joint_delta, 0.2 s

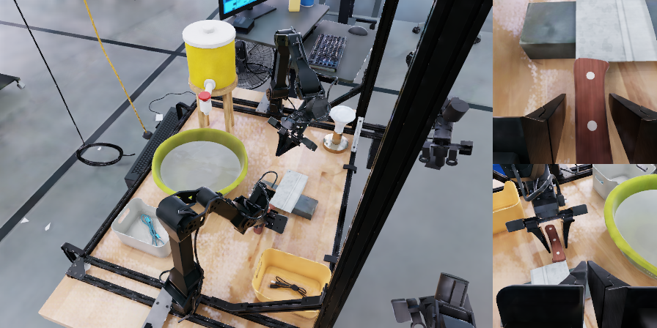R joints 32 101 78 -32 41 45, -124 -28 189, 35 70 -62, 90 -44 1, 0. L joints -23 95 33 13 -10 -11, -122 110 34, -10 -66 -74, -99 13 1, 37. Camera -287 757 971, 23 -65 -72, -95 -33 -1

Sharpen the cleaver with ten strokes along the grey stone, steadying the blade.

L503524509518502504499
